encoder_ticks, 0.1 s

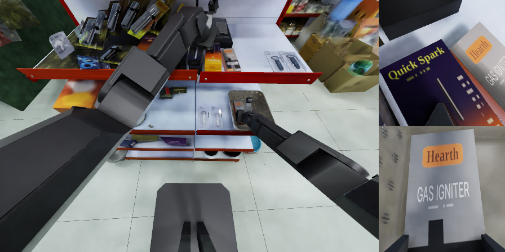R joints -28 26 46 -54 -49 -16 18, 661 -290 36, 72 0 -70, 0 -100 1, 50. L joints 61 2 -37 56 41 -3 -64, 763 -61 379, 49 -50 -71, -61 -78 12, 0. Torso joints 14. Base. Camera 216 26 656, 50 1 -87, 1 -100 -1
1734,2344,2568,1430,1490,1872,2250,50,2737,2066,1626,2686,2514,2016,1315,0,14,0,0,2048

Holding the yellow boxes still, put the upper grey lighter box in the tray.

1730,2337,2570,1463,1489,1882,2242,8,2737,2066,1626,2686,2514,2016,1315,0,14,0,0,2048
